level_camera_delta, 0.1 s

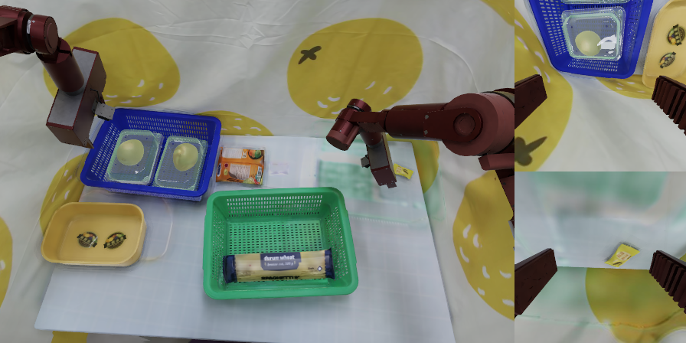R 367 822 502, 50 87 1, 0 -1 100, 84. L -359 592 480, -21 95 24, -12 21 -97, 92. Camera 890, 0 86 52, 100 0 0

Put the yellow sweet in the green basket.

R524509510500517501501 L500500500500500500499
